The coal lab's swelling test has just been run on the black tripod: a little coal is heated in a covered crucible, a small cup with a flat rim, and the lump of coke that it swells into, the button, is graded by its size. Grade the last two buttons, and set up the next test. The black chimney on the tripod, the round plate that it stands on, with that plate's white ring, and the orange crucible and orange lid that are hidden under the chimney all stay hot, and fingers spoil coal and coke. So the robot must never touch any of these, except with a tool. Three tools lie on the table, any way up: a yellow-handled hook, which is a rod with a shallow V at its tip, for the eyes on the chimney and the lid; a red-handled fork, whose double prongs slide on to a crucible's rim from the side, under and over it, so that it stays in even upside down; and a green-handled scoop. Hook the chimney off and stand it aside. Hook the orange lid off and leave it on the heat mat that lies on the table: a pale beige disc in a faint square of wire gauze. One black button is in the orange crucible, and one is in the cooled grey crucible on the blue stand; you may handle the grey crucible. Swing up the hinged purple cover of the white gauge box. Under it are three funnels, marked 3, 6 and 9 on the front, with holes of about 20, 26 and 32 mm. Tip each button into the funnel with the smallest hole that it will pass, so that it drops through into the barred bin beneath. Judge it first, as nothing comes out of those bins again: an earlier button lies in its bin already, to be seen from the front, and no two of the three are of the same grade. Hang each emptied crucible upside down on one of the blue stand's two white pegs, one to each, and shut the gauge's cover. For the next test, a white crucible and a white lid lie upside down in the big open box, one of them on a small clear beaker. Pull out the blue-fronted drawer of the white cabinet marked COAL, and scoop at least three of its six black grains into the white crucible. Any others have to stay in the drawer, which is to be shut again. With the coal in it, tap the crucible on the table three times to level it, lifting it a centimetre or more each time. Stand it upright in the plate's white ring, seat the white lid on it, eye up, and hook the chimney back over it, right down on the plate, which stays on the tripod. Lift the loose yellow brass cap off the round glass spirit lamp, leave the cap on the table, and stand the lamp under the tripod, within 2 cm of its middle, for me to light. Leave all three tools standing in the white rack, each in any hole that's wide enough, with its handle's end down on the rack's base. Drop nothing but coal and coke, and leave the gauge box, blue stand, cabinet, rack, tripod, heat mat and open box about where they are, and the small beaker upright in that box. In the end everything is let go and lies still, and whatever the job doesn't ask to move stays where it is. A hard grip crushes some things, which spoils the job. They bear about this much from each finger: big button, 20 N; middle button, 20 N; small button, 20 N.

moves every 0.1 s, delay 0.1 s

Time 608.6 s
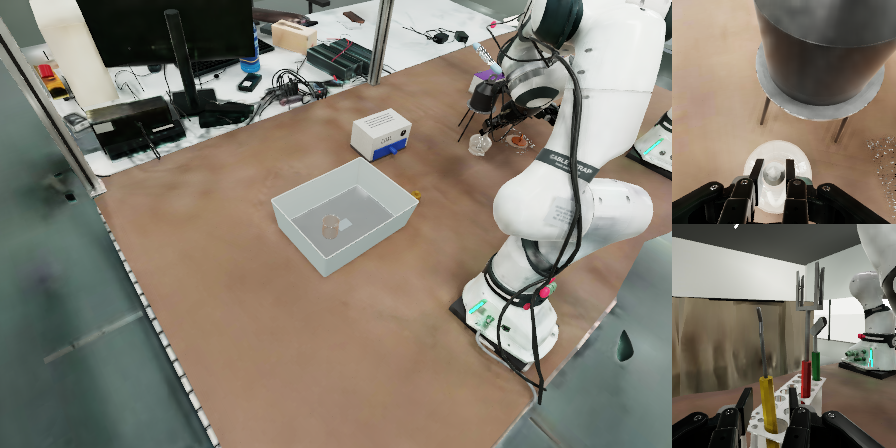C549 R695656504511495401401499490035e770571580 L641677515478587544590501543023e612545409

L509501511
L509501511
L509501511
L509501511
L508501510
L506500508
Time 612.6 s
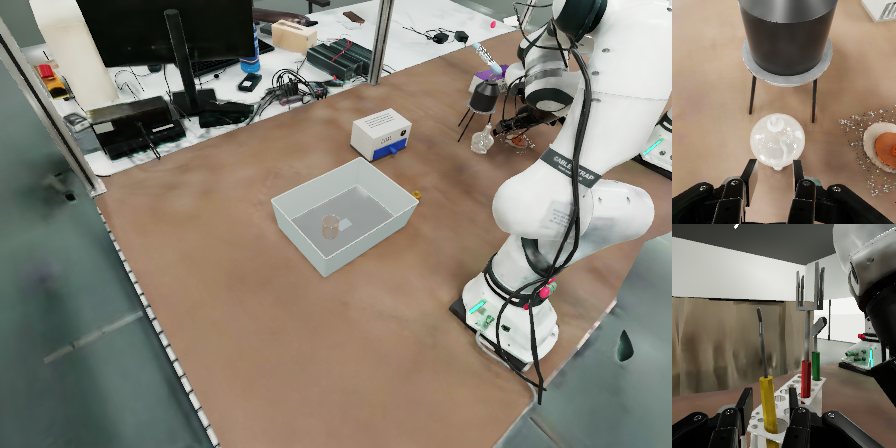C549 R695656504511495401401499489036e770571580 L649670505482581556595499532036e615538400

L500509470509510503500
L498517485506507502500
L494520502503503502500
L493524513
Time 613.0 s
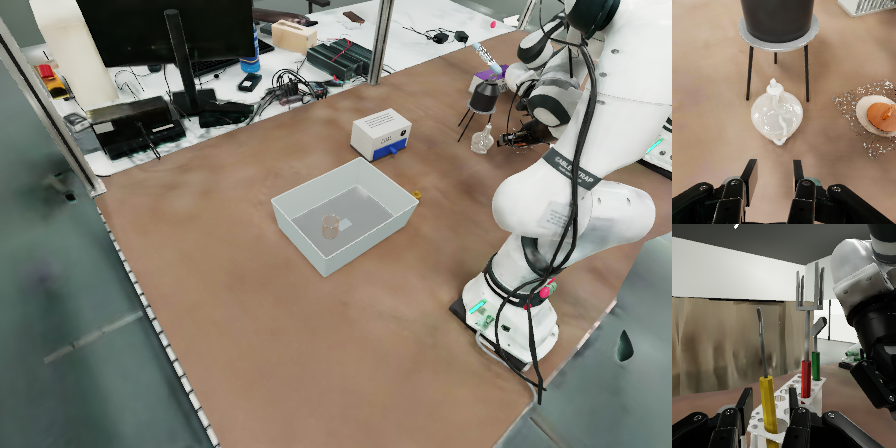C549 R695656504511495401401499489036e770571580 L650673495486575564597499522036e616536397

L494530518
L497533522
L499534523
L499531522
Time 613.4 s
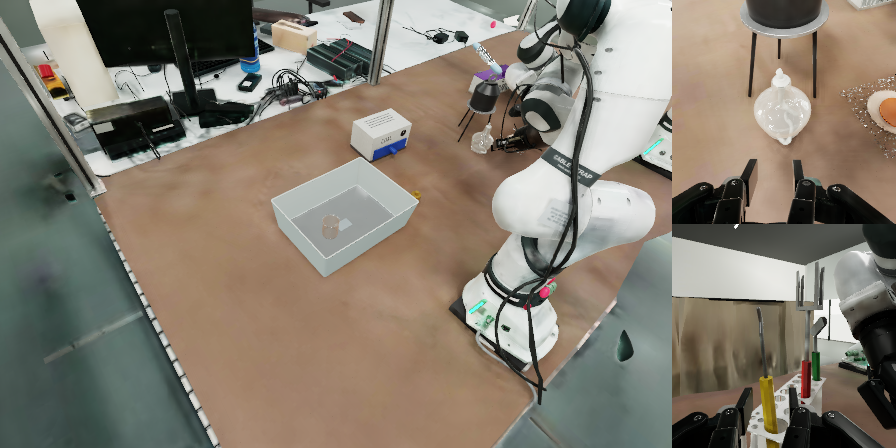C549 R695656504511495401401499489036e770571580 L648680497485575564597500522036e616539401

L500527521
L500518517
L500514516
L500511515
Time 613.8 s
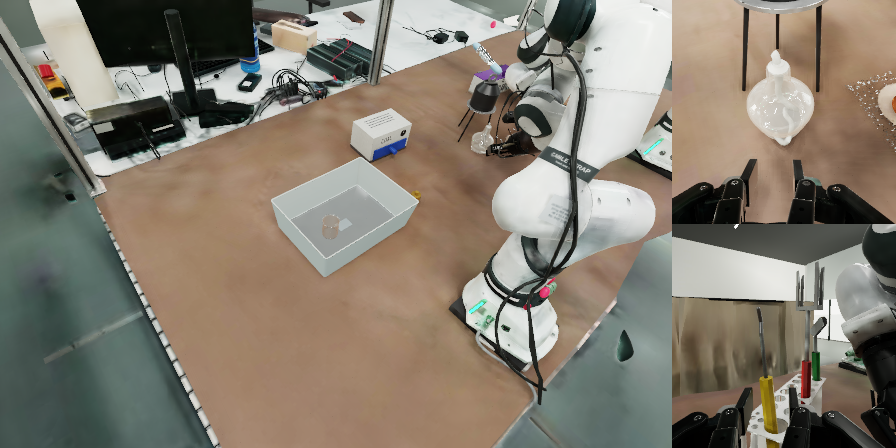C549 R695656504511495401401499489036e770571580 L648687501485576563597500523036e616544408

L499510514
L499511513
L499513513
L499513513
